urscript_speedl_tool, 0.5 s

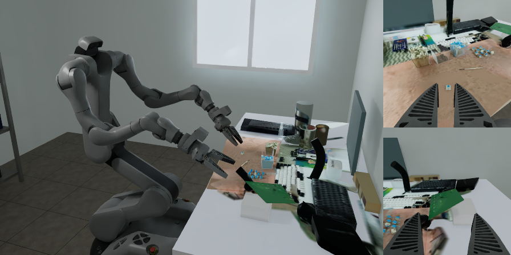R 158 667 1320, 85 44 -30, -34 1 -94, 119. L 260 746 1805, 58 62 -52, -67 0 -75, 37. Base. Camera 809, 0 34 94, 100 0 0

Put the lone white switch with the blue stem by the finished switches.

speedl(in_tool([0.000, 0.000, 0.000, 0.00, 0.00, 0.00]), a=5) # right
rq_move(3) # right
speedl(in_tool([-0.012, 0.012, 0.062, -0.06, 0.00, 0.03]), a=5) # left
rq_move(185) # left
set_base([0.000, 0.000, 0.000])
